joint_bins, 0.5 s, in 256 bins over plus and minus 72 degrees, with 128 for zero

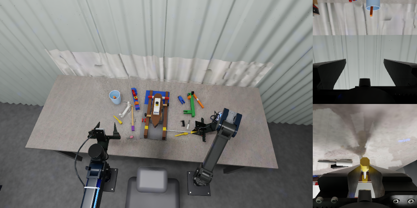R joints -24 140 75 -50 -41 -118, 316 -272 35, -4 73 -69, -99 4 10, 16. L joints 0 3 1 0 -1 0, 247 260 301, 100 2 -8, -2 100 0, 84. Camera -82 -27 1173, 47 2 -88, 4 -100 0

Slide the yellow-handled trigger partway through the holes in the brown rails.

136 124 121 139 125 138 0 128 128 128 128 128 128 255
